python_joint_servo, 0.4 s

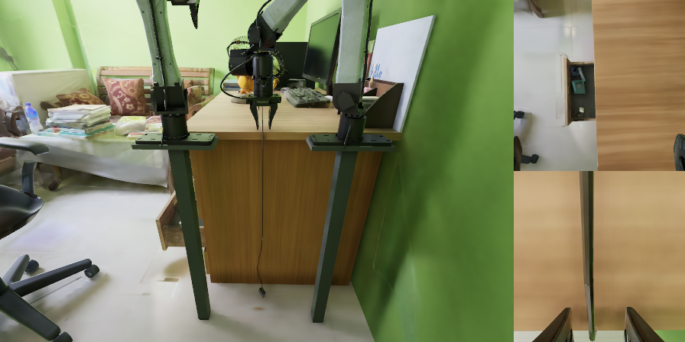R joints 62 94 52 -49 0 61, 119 -3 18, -1 -2 -100, 3 -100 2, 34. L joints 12 76 97 -83 7 11, 275 268 304, 48 -2 -88, -2 -100 1, 98. Camera -596 -1 206, 90 2 -44, 3 -100 0
right.servo_j([1.087, 1.646, 0.903, -0.847, 0.000, 1.057])
right.gripper.move(0.034)
left.servo_j([0.207, 1.332, 1.691, -1.448, 0.119, 0.192])
left.gripper.move(0.098)

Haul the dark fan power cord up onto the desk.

right.servo_j([1.084, 1.650, 0.907, -0.838, -0.004, 1.054])
right.gripper.move(0.024)
